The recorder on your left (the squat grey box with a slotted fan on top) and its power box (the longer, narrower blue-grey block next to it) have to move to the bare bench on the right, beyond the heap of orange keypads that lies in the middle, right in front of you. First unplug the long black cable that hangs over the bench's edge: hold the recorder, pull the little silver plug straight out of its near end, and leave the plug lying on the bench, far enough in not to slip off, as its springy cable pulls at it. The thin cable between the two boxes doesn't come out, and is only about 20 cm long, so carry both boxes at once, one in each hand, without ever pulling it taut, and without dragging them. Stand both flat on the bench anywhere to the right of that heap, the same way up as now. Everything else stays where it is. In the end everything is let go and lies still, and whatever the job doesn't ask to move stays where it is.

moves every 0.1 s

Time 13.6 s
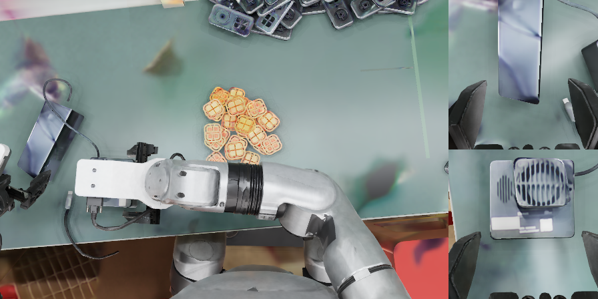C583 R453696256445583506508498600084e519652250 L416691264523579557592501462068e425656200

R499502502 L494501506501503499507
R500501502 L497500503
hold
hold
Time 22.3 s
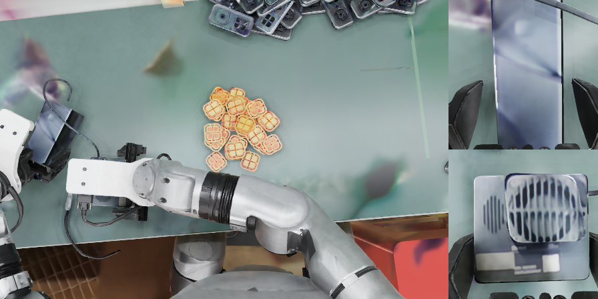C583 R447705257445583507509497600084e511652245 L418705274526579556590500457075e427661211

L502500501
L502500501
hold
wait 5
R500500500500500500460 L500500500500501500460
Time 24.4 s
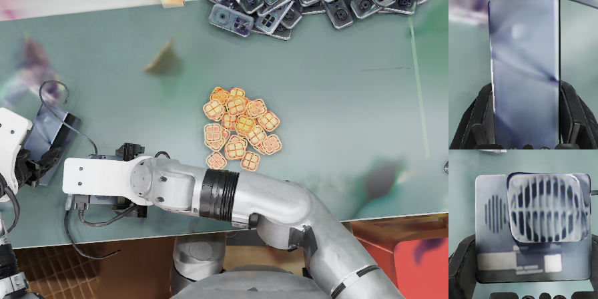C583 R447702257446584508508495600077e512651246 L418703273526581553590499457045e426660211

R500478500 L501471510504501499490
R501481499 L502475509504501499490
R500484499 L502476510504501500490
R500490499 L502482508504501500490
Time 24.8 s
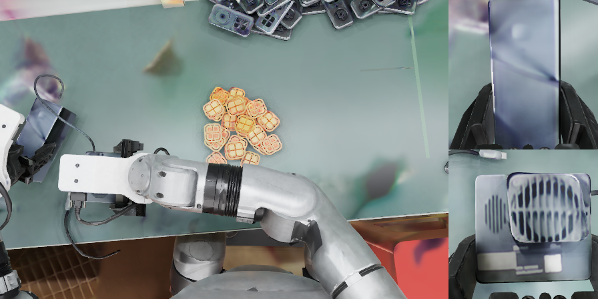C583 R448695258446584508507496600077e513649248 L418697274526581553591498458045e425657211

R499493499 L501486507504501500490
R498496499 L501489506504501500490
R498497500 L501490506504501500490
R498497500 L501490506504501500490
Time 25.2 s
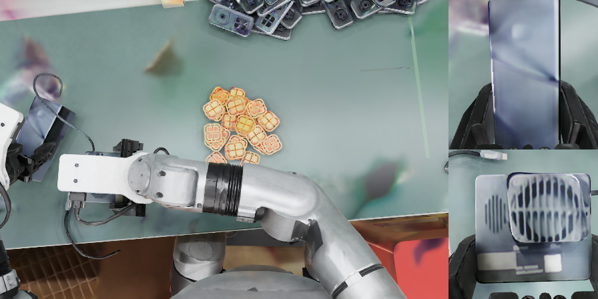C583 R448695258446584507507496600077e513648249 L418696274526581553591498458045e425657212

R498497500 L501490506505501500490
R498497499 L501492505504501500490
R499498499 L501494504
L500498501
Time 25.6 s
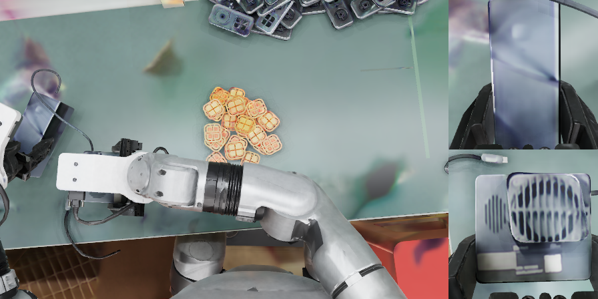C583 R448694258445584507508497600077e513648249 L418694276527579555590500457045e425657212

hold
hold
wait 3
R506500501500501500490 L506500502500502500490
R511499502 L513500503500504500490
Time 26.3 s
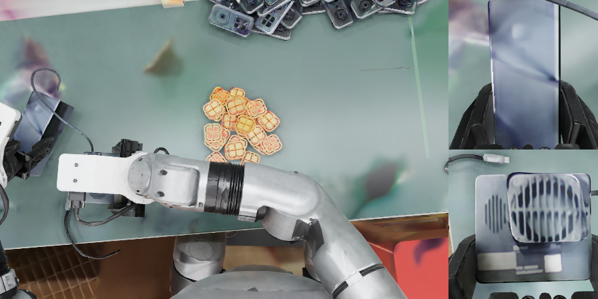C583 R449694258445583507508497600077e515649249 L419693276527578556590500456045e425657212

R523498502500503500490 L528499507499508500490
R533498503500505500490 L540501508499510500490
R542496500499506501490 L555501511499513500490
R548495501500507501490 L562502511498515499490
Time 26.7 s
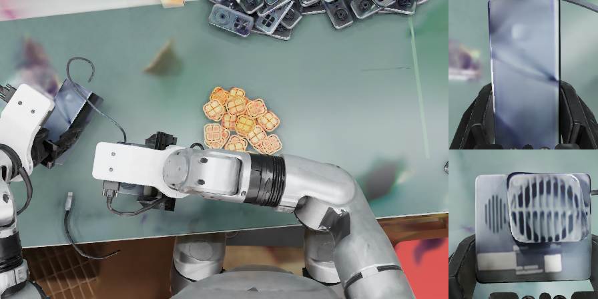C583 R460694261447584510515497599077e524653252 L430692280532578553585501447044e426658215

R555493501500507501490 L570501511498517500490
R560493503501508500490 L574503509497518500490
R560492501501509501490 L577505507497518500490
R560492501501509502490 L576505506497518501490
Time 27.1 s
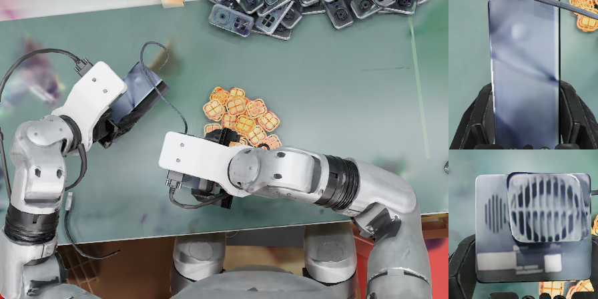C583 R484693263449584517528497596077e545658248 L458690287546577544570500428044e431661227

R557493500501509502490 L572506502497516502490
R554494499501510502490 L568506500498514503490
R551495496500511502490 L567508495498512502490
R550495496501513502490e547483467 L565506495499511502490
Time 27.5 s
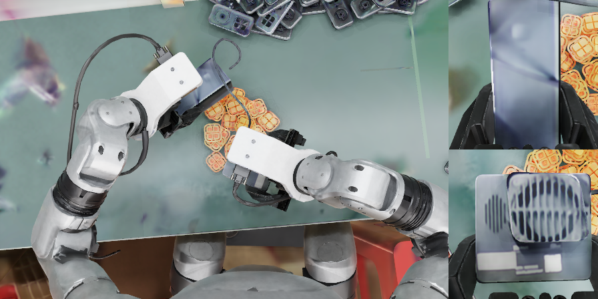C583 R504693264452584524540497592077e562658241 L479690289552578536558499419044e439663238

R554496496501516502490e546478459 L568504495500511502490
R558498496501519502490 L572504495500511502490
R557498496501520503490 L574506494500510502490
R558497499503520503490 L572507495501509503490
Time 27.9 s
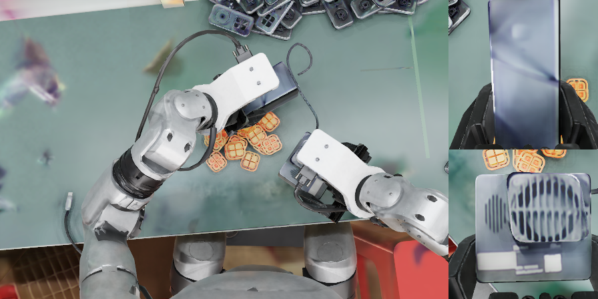C583 R528694261459585533562500578077e579648223 L507691288556578528547498412045e457665247

R557496503505520502490 L568507496501509503490
R555496505506520501490 L566506496502509503490
R548496507506517500490 L555507498502508503490
R544498507505515500490 L549507498502507503490
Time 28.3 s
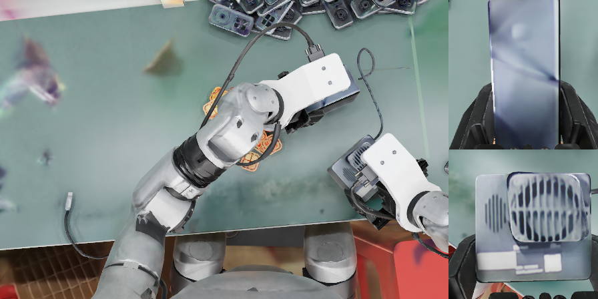C583 R544695260466584542577500563077e583639209 L526693288558578523540497408045e472662251

R534501507504509499490e499496485 L538506497503506502490
R527504506503506499490e499502490 L528507497503505502490
R519509504501503498490 L520509497503504501490
R516514500500502497490 L517510497504504501490
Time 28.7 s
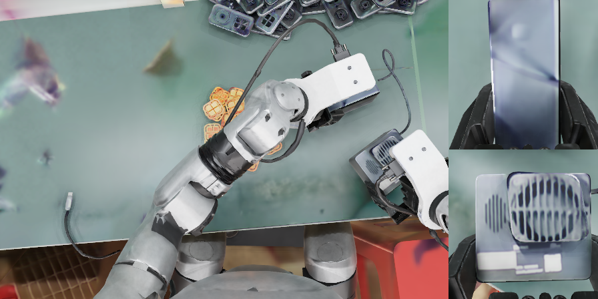C583 R553696263469582548583498556077e583639205 L534697289557579521538497408045e480660250

R511517498 L514510496504504500490
R508518496 L512510495503505500490
R506516497 L511509494503505501490
R505515497 L511508493503505501490
